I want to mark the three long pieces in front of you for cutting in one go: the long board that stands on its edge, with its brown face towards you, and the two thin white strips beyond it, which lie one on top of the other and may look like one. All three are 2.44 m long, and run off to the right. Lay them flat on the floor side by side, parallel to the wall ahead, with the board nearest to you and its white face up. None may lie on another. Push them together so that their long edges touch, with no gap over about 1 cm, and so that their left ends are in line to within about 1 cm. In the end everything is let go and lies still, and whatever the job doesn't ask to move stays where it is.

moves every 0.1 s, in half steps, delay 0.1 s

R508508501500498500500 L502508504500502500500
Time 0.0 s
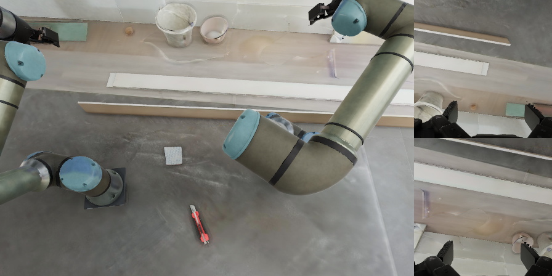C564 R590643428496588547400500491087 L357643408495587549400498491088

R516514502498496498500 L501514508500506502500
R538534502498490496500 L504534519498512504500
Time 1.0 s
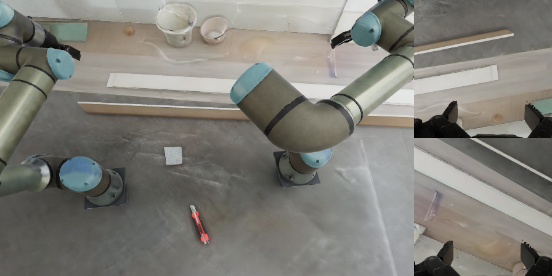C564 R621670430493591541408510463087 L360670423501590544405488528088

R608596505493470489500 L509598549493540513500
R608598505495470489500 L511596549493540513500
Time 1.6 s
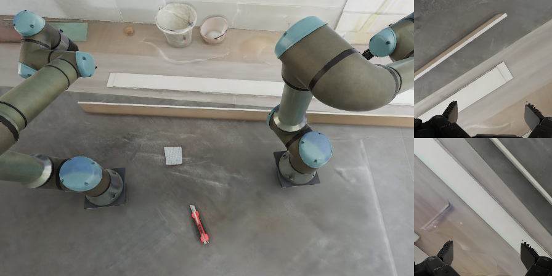C564 R651697431493594533424516437087 L363697436506593536425480563088

R610594505493470489500 L511596551495540512500
R610594507493470489500 L509594553495540512500
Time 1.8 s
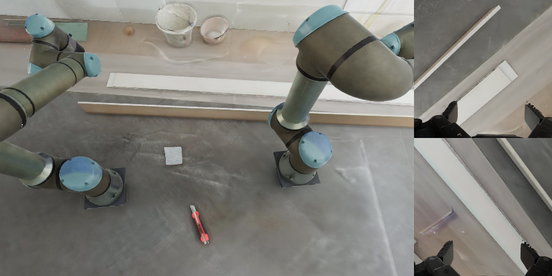C564 R661705432493595530431517430087 L364706441506594533435479573088

R610594507493470487500 L509594551493540513500
R610596507495470487500 L509594551493542513500
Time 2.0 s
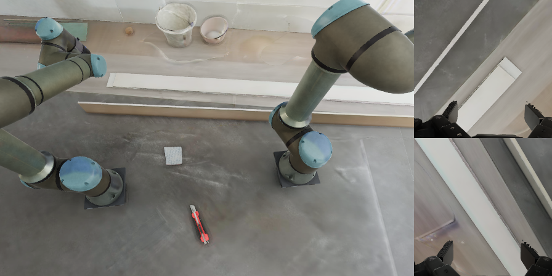C564 R671714432494596528439518423087 L365714445507595530445478581088

R610596505493468487500 L511596551493542513500
R610596505493470489500 L511596553495540512500
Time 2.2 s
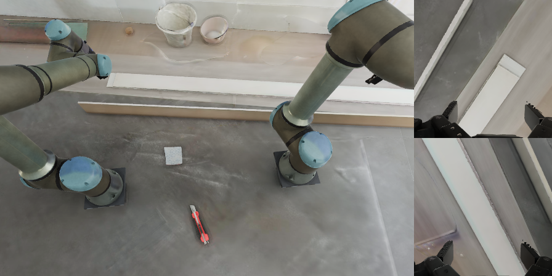C564 R681723433495597525448519417087 L366723450506596527458478588088

R610596505493470489500 L511594553495538512500
R610596505495470489500 L509594553495538512500
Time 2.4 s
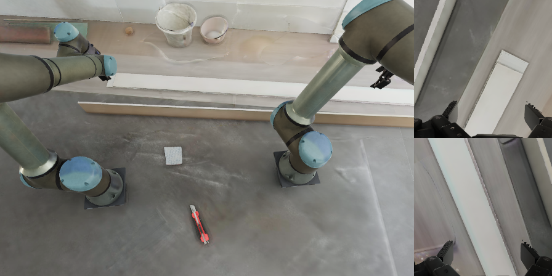C564 R691732434496597523457519412087 L367732455506597524470479593088

R610596505495470487500 L511594551493538513500
R608596505495472489500 L511596551493538513500
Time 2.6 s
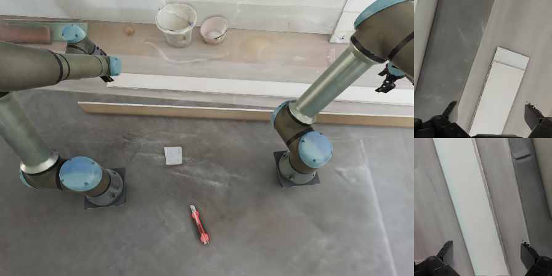C564 R701740434497598521466519408087 L368741459505597522482479596088

R604598506495474489500 L511596549495536512500
R590596505495476491500 L508594543495530510500
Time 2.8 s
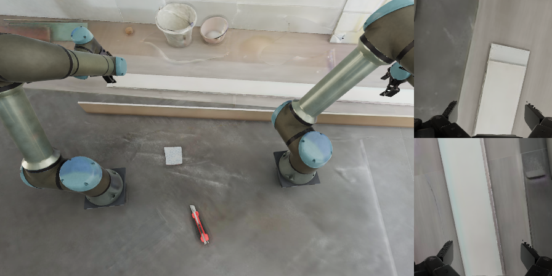C564 R711749435499598519475518405087 L369749464504598519495481598088

R576594504495480491500 L506592537497524508500
R552588503496486496500 L505588527497516506500
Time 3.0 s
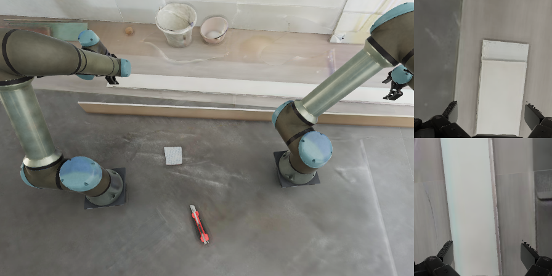C564 R719758435501598518483517403087 L369758468503598517505483598088

R538586504498492496500 L504584520498512504500
R518572502 L503570510
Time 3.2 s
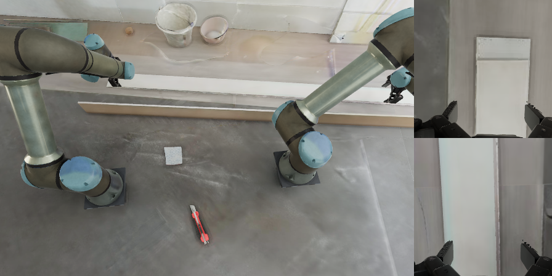C564 R723766436502599517487517402087 L370766470502599516510484598088

R508560501 L501558506
R500538500 L500538502
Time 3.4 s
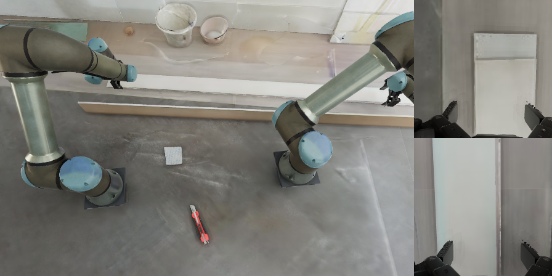C564 R725772436502599517488517402087 L370772471502599515512484598088

R500528500 L500526504
R502512500 L500512504
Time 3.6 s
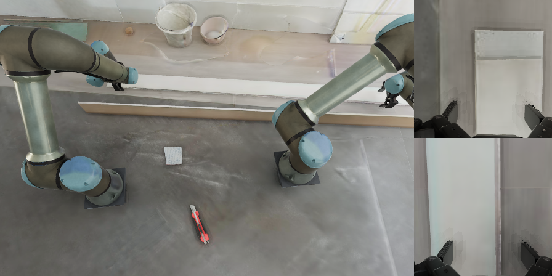C564 R725775436502599517488517402087 L370776471501599515512485598088

R502508500 L500506502
hold
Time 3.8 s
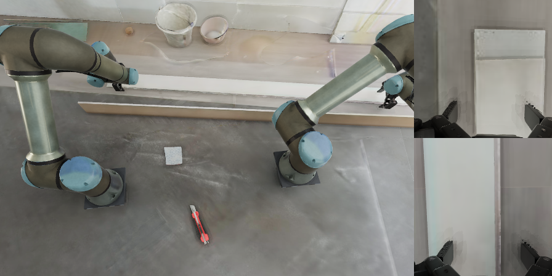C564 R725776436502599517488517402087 L370777471502599515512484598088

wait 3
L500502500
R500504500 L500504500
R500506500 L500506500
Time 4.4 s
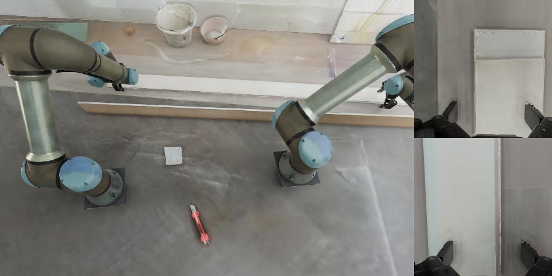C564 R725777436502599517488517402087 L370777471501599516512484598088

R500506500 L500504500
R500504500 L500504500
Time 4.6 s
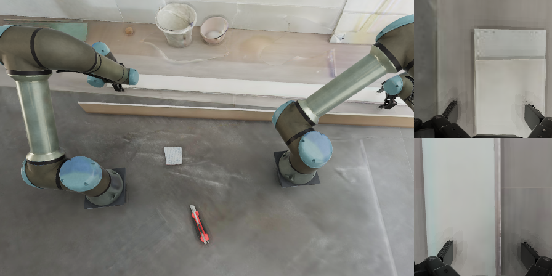C564 R725777436502599517488517402087 L370777471501599516512484598088

R500504500 L500504500
R500504500 L500506500
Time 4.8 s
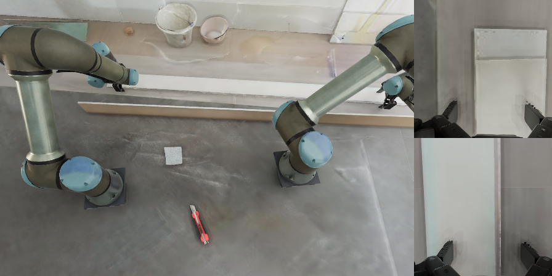C564 R725778436502599517488517402087 L370778471501599516512484598088

R500504500 L500504500
R500504500 L500504500
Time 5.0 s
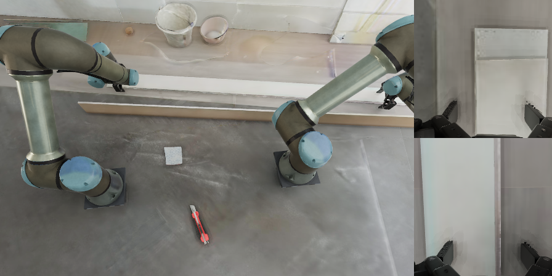C564 R725778436502599517488517402087 L370778471501599516512484598088

R500504500 L500504500
R500506500 L500506500
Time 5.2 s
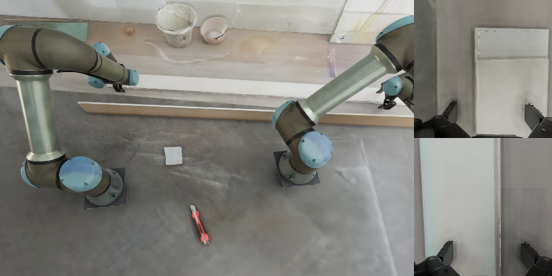C564 R725779436502599517488517402087 L370779471501599516512484598088

R500504500 L500504502
R500504500 L500504502
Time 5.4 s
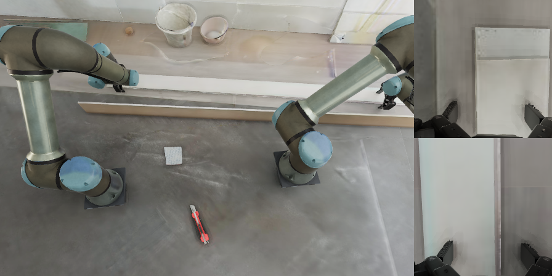C564 R725779436502599517488517402087 L370779471501599516512484598088

R500504500 L500504502
R500506500 L500504500
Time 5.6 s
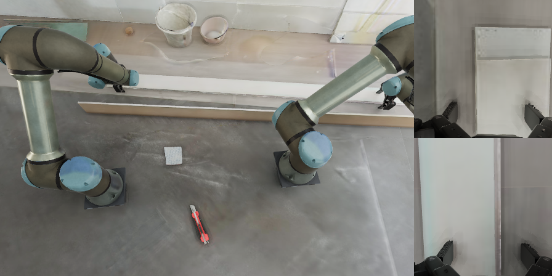C564 R725779436502599517488517402088 L370780471501599516512484598088

R500500500 L500500500
R500500500
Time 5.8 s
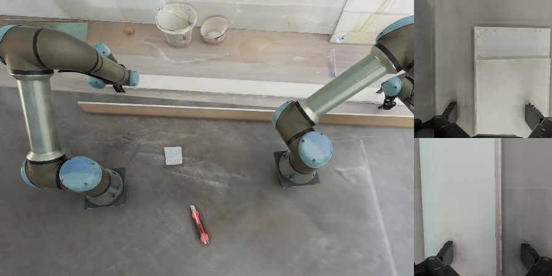C564 R725779436503599517488517402088 L370780471501599516512484598088

L500498500
L500496498
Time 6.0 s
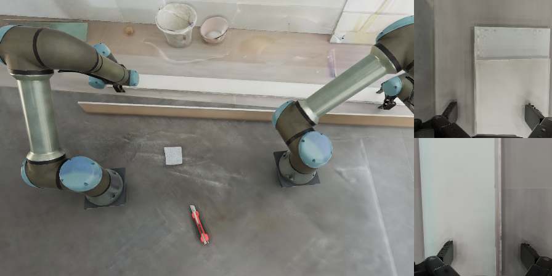C564 R725779436502599517488517402087 L370780471501599516512484598088

L500494498
L500494500
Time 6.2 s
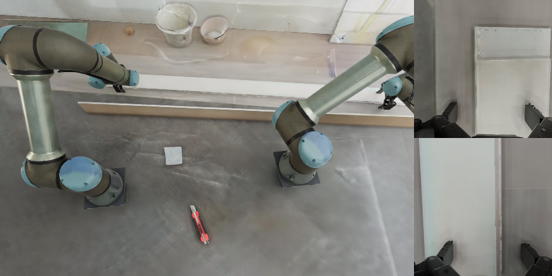C564 R726779436502599517488517402087 L370780471501599516512484598088

L502498502
L502502502
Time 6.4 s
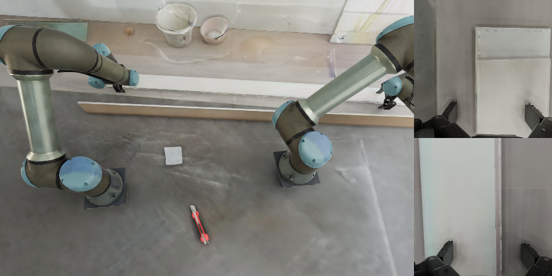C564 R726779436502599517488517402087 L370779471501599515512484598088

L502502502
L500502502
L500502502
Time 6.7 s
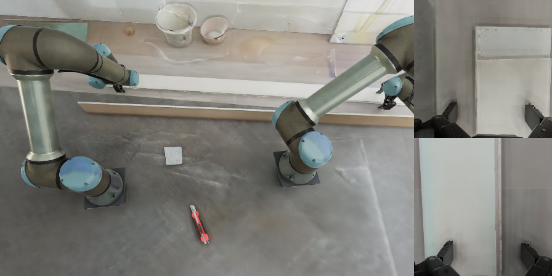C564 R725779436502599517488517402087 L370780471501599516512484598088

L500500500
hold
L500498498
L500496498
L500494498
L500494500
L500496500
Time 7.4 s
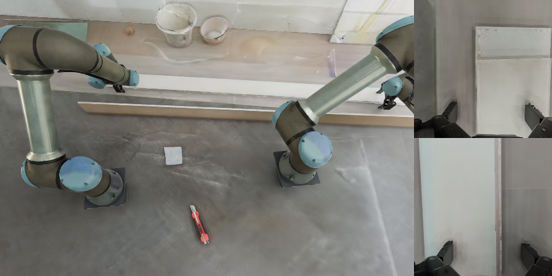C564 R725779436502599517488517402087 L370779471501599516512484598088

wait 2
R498494504 L501490506
R497488508 L501484510
R498488518 L502486516
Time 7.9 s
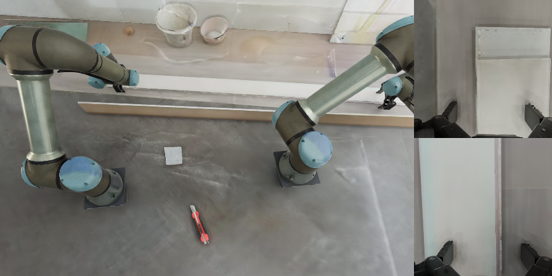C564 R725779436502599516488517402087 L370779471501599515512485598088

R503488526 L502492520
R504494520 L502498516
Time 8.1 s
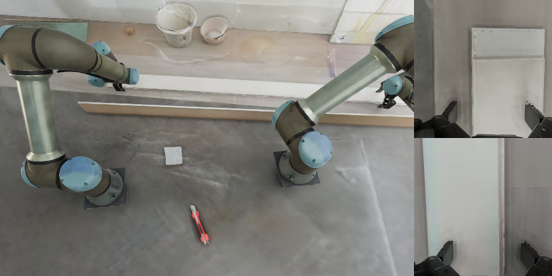C564 R725778438502599516488517402087 L370777473501599516512484598088

R501500508 L499500506
hold
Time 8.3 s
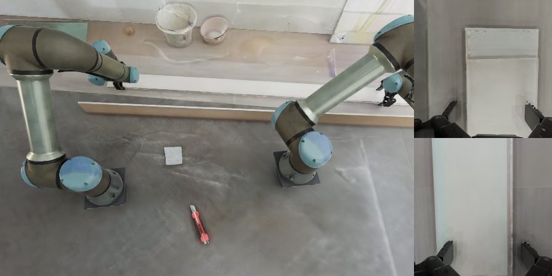C564 R725778439502599517488517402087 L371777474501599516512484598088

hold
R502498502 L500500502
R502498504 L499500506
R503498514 L500502516
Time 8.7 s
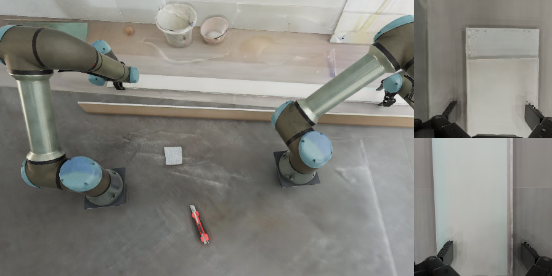C564 R726778440502599517488517402087 L371777474501599516512484598088

R502500524 L502504524
R504500537 L502502536
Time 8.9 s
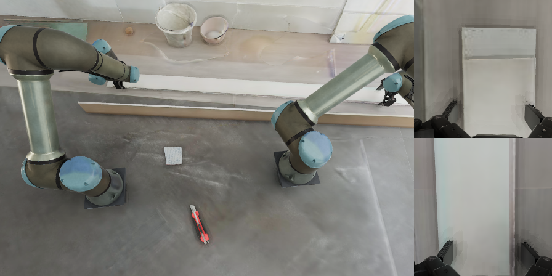C564 R726777441502599517488517402087 L371777476501599516512484598088

R504500543 L504500543
R505500549 L503500547
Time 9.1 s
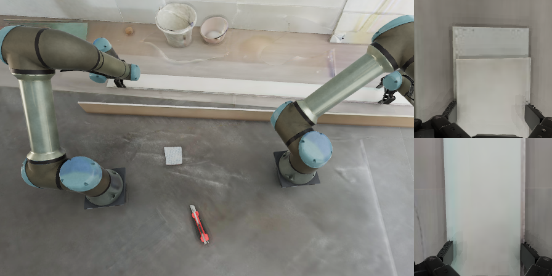C564 R726777444502599516488517402087 L371777479501599516512484598088

R503500549 L503502547
R503500549 L503502547
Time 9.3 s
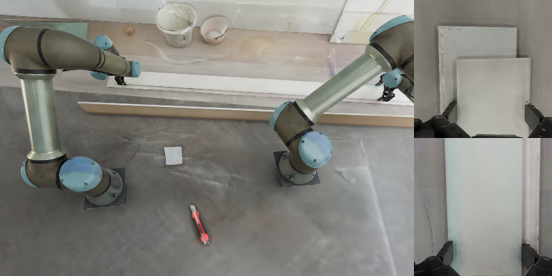C564 R727777449502599516488517402087 L372777483501599516512484598088

R503500549 L505500547
R505500549 L505500547
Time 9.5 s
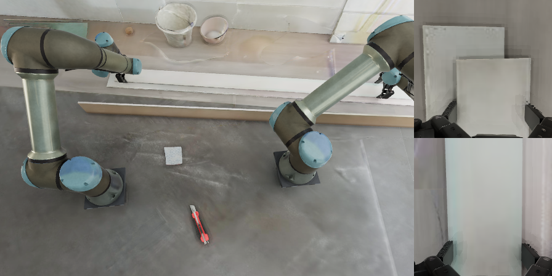C564 R727777453502599516488517402087 L372777488501599516512484598088

R505500549 L505500547
R503500549 L503502547
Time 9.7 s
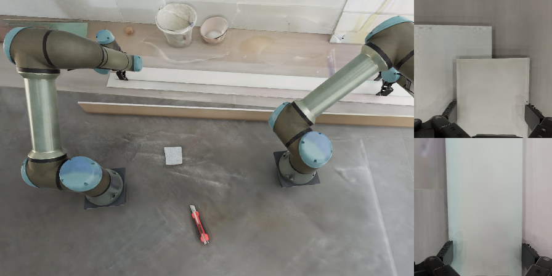C564 R728777457502599516488517402087 L373777492501599516512484598088

R503500549 L503502547
R503500549 L503502547
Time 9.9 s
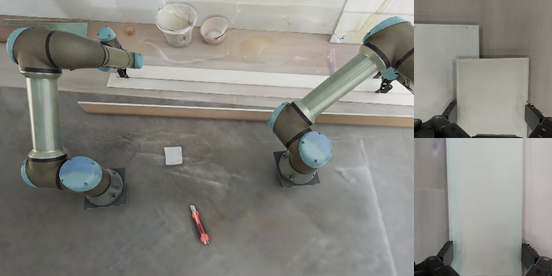C564 R728777462502599516488517402087 L373777496501599516512484598088

R505500549 L505502547
R504500541 L504502539
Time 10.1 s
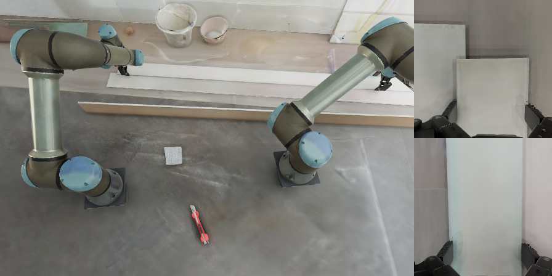C564 R729777466502599516488517402087 L374777500501599516512484598088

R503500530 L503502530
R501500514 L501502514
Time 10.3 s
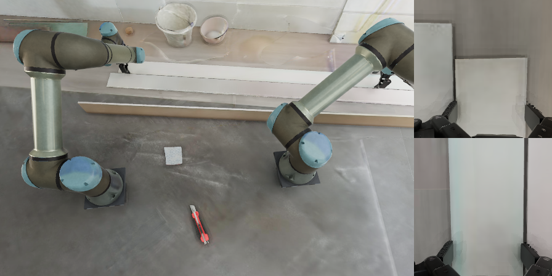C564 R729777470502599517488517402087 L374778504501599516512484598088

R499500508 L499500506
hold
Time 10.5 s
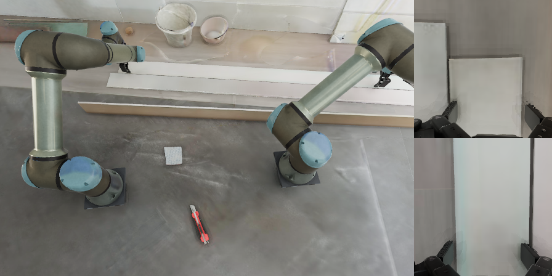C564 R729777471502599517488517402087 L374778505501599516512484598088

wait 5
R498492496 L492492499
R497484492 L486484501
R493464473498498500500 L457480492498500500500
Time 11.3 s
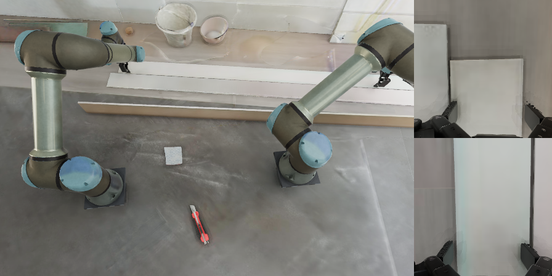C564 R729777471502599516488517402087 L373777505501599515512485598088

R490448457 L433482485494498499500
R481432428494498499493 L406490475490498501500
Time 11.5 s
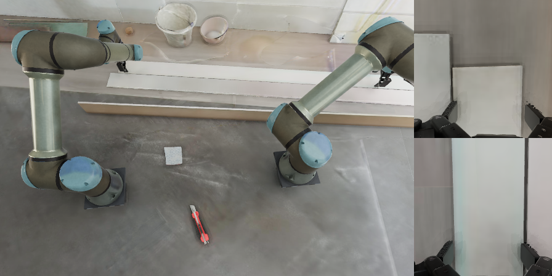C564 R728774468502599516489516402087 L369776504501599514512485598088

R473428409492498501493 L398498470486498501500
R467424388488498501486 L393502467486500503500
